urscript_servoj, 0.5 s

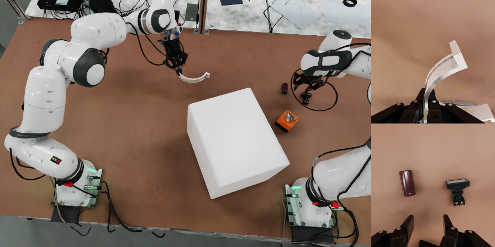R joints 3 9 -3 -134 2 140 15, 502 -520 108, -3 2 -100, -27 -96 -1, 50. L joints -24 43 -10 -76 -20 102 -55, 523 105 154, -43 -26 -86, 52 -85 0, 9. Camera -229 21 1134, 43 3 -90, 8 -100 1
servoj([0.0486, 0.1595, -0.0446, -2.3336, 0.0402, 2.4410, 0.2574]) # right
rq_move(111) # right
servoj([-0.4126, 0.7525, -0.1665, -1.3262, -0.3480, 1.7735, -0.9598]) # left
rq_move(230) # left

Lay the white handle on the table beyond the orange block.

servoj([0.1382, 0.1584, 0.0037, -2.2742, 0.0540, 2.3622, 0.5258]) # right
rq_move(110) # right
servoj([-0.4126, 0.7515, -0.1665, -1.3262, -0.3480, 1.7735, -0.9598]) # left
rq_move(254) # left
